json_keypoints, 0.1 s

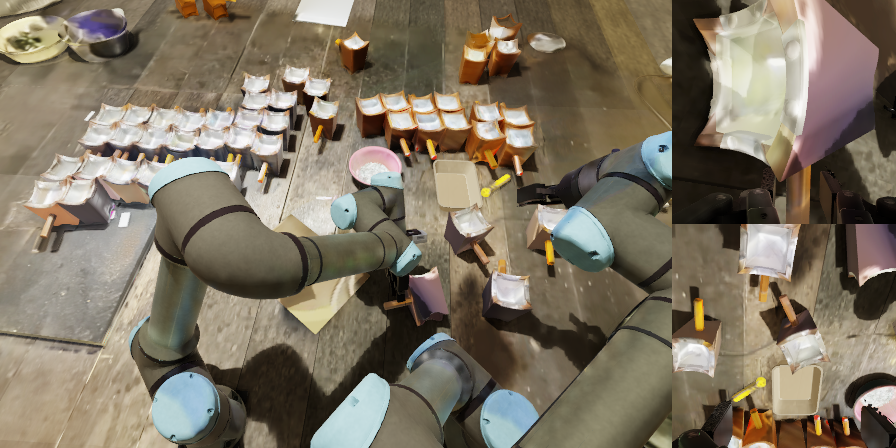R 377 -371 400, 46 1 -89, 0 100 1, 88. L 315 -130 61, -61 -19 -77, -74 -22 64, 34. Camera -101 21 1009, 55 2 -83, 5 -100 1
{"right": {"points": [321.7, -372.6, 506.5, 377.1, -424.7, 399.2, 376.7, -317.1, 400.7]}, "left": {"points": [388.0, -107.6, 153.1, 294.9, -136.0, 77.9, 334.7, -124.1, 43.5]}}

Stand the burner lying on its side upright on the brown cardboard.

{"left": {"points": [383.3, -109.3, 148.2, 290.2, -137.7, 73.1, 330.0, -125.8, 38.6]}}
